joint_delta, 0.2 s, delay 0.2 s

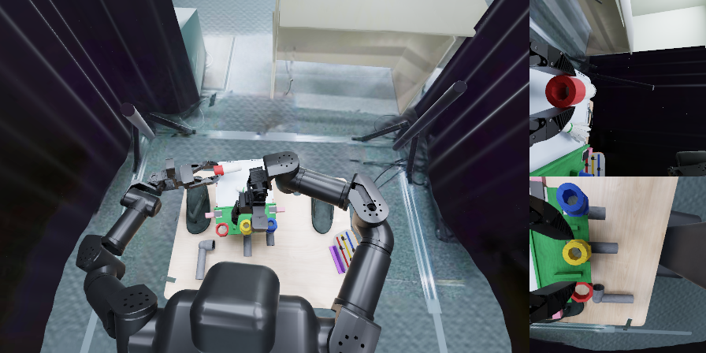R joints -98 -25 102 -92 -7 -36 71, 345 28 262, -23 20 -95, -15 96 23, 60. L joints -41 50 -52 -72 53 -12 -53, 551 159 246, 33 -94 -13, -95 -32 -3, 44. Camera 58 -46 1233, 44 1 -90, 5 -100 1

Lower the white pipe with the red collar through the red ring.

R520441501465429599472501 L425618480301440644510456
